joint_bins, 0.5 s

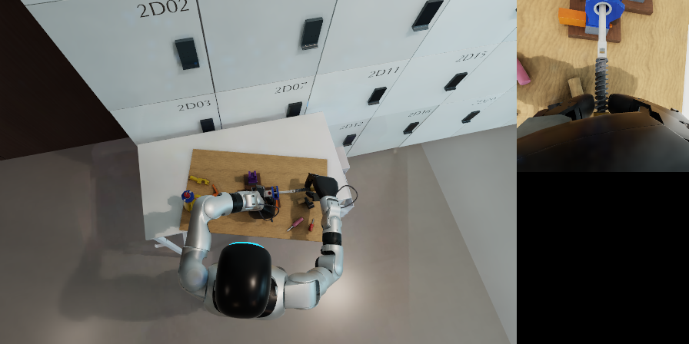R joints -23 -35 10 23 -33 -2 14, 366 -190 70, 8 53 -85, 96 20 21, 14, tips -26 74 134, -25 94 125, -55 42 57. L joints -91 14 -113 21 97 -31 27, 330 -7 67, 82 17 -55, -53 -12 -84, 56, tips 31 48 129, 35 116 129, 56 43 50. Camera -14 -21 1181, 36 2 -93, 8 -100 1

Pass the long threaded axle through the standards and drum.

133 134 131 110 123 144 131 0 128 128 128 128 128 128 128 128 128 128 128 128 128 128 128 128 34 128 128 128 128 128 128 128 128 128
